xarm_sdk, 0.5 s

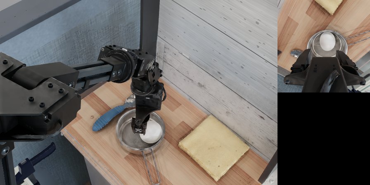R 308 94 64, 2 1 -100, -78 -63 -3, 52. Camera 42 -194 645, 41 46 -79, 75 -66 0
arm.set_servo_cartesian([307.6, 94.0, 64.2, -178.6, -0.2, -51.1])
arm.set_gripper_position(850)

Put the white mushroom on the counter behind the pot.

arm.set_servo_cartesian([306.3, 91.3, 55.3, -178.7, -0.2, -52.7])
